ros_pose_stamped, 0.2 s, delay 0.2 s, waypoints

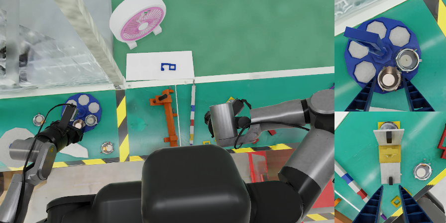R 239 -198 73, 12 -12 -98, -69 -72 0, 30. L 291 351 25, 41 -20 -89, -44 -90 0, 51. Camera 129 3 1147, 17 -1 -99, -8 -100 0
right_pose: {position: {x: 0.2392, y: -0.1983, z: 0.0734}, orientation: {x: 0.924, y: -0.373, z: 0.080, w: 0.033}}
right_gripper: {position: 0.0303}
left_pose: {position: {x: 0.2912, y: 0.3511, z: 0.0248}, orientation: {x: 0.947, y: -0.221, z: 0.229, w: 0.052}}
left_gripper: {position: 0.0515}

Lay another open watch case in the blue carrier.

right_pose: {position: {x: 0.2393, y: -0.1980, z: 0.0730}, orientation: {x: 0.924, y: -0.373, z: 0.079, w: 0.033}}
right_gripper: {position: 0.0301}
left_pose: {position: {x: 0.2921, y: 0.3508, z: 0.0252}, orientation: {x: 0.946, y: -0.225, z: 0.229, w: 0.054}}
left_gripper: {position: 0.0491}
